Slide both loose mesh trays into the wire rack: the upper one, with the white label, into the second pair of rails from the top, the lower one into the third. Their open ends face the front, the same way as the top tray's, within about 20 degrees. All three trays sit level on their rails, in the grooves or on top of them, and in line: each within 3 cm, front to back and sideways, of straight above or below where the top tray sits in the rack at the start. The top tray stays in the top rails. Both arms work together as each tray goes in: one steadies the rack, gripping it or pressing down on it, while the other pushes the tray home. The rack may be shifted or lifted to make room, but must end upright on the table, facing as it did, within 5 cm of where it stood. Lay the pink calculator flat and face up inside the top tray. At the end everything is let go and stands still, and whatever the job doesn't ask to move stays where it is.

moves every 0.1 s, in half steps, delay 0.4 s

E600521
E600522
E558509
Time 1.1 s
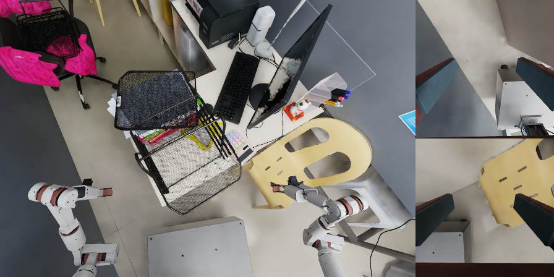C572 R607711258496596529599501511079e636708198 L406712245501600497599499512079e408698193 E505535

E514501
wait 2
B504498498
B509496495
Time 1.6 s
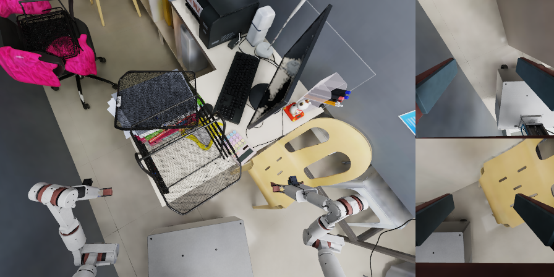C572 R607711258496596529599501511079e636708198 L406712245501600497599499512079e408698193 E520538

B513494493
B516492492
B517491491
B517490491
B517490490
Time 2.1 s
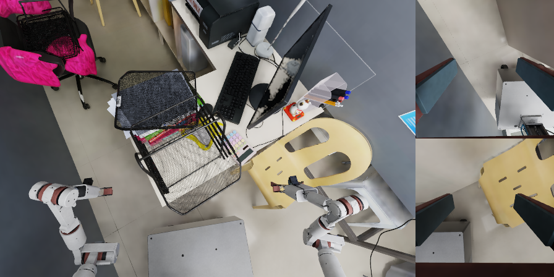C572 R607711259496596529599501511079e636708199 L406712246501600497599499512079e408698194 E520538

B517490490
B517491490
B517491490
B517491490
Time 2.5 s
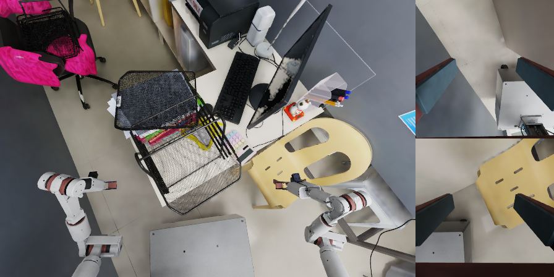C572 R612711262496596529600501509079e639708201 L410712253501600497599499510079e411698201 E520538

B517491490
B517491490
B517491490
B513493493
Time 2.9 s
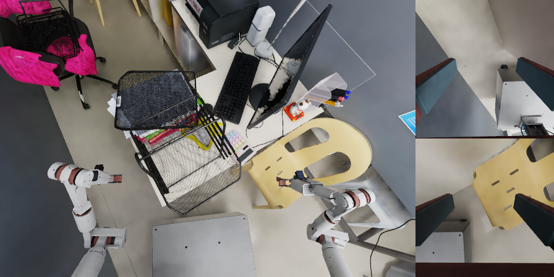C572 R616711265497596529600501507079e642708203 L414712260501600497600499508079e414698207 E520538

B508495496
B504497498
hold
hold
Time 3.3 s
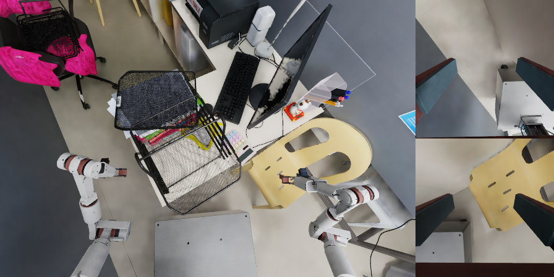C572 R620711267498596529600501505079e645708205 L419712266501600497600499506079e417698213 E520538

hold
L493492510501496498500e492492508
L477472538505486493500e472472525
L455440572510472487500e446444544
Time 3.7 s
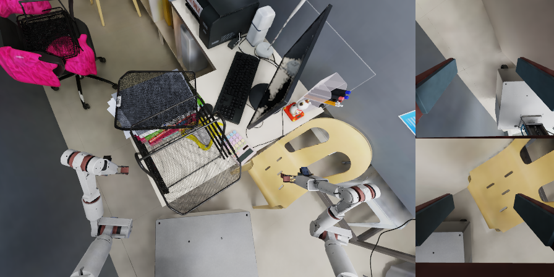C572 R621711268498596529600501505079e646708206 L419712268501600497600499506079e417696216 E520538

L437406597513462480500e425416556
L427374606517454471500e411396559
L424346602521450463500e408384551
L426330588520454459500e411380539
L435330568519460458500e423388525
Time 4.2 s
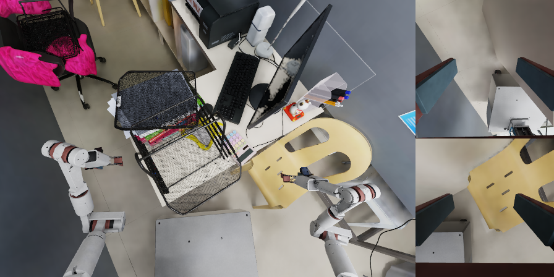C572 R621711268498596529600501505079e646708206 L412700281511599504596488524079e408686222 E520538

L447354546516470463500e442410514
L467408525511484476500e465446504
L488464508504492491500e487480501
L497492501
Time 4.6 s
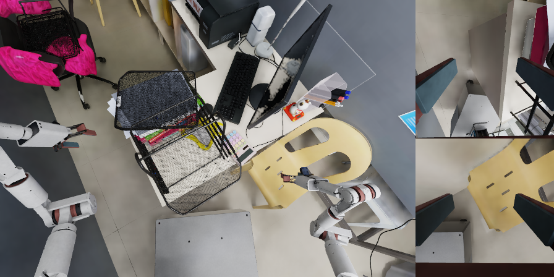C572 R621711268498596529600501505079e646708206 L398667300535590525575457550079e392666231 E520538

hold
hold
hold
L513506515501506498500e500498500
